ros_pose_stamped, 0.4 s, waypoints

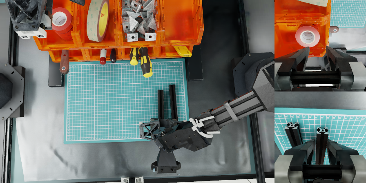R -134 -108 25, 23 -2 -97, 0 100 -2, 19. L 98 162 355, 0 0 -100, -100 0 0, 33. Camera -158 -29 810, 18 0 -98, -4 -100 -1
right_pose: {position: {x: -0.1342, y: -0.1079, z: 0.0250}, orientation: {x: 0.000, y: 0.993, z: -0.009, w: 0.116}}
right_gripper: {position: 0.0193}
left_pose: {position: {x: 0.0980, y: 0.1620, z: 0.3549}, orientation: {x: -0.708, y: 0.707, z: 0.002, w: 0.002}}
left_gripper: {position: 0.0333}

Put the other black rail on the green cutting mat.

right_pose: {position: {x: -0.1344, y: -0.1076, z: 0.0261}, orientation: {x: 0.001, y: 0.993, z: -0.008, w: 0.116}}
right_gripper: {position: 0.0000}
left_pose: {position: {x: 0.1009, y: 0.1579, z: 0.2976}, orientation: {x: -0.708, y: 0.706, z: 0.003, w: 0.002}}
left_gripper: {position: 0.0325}
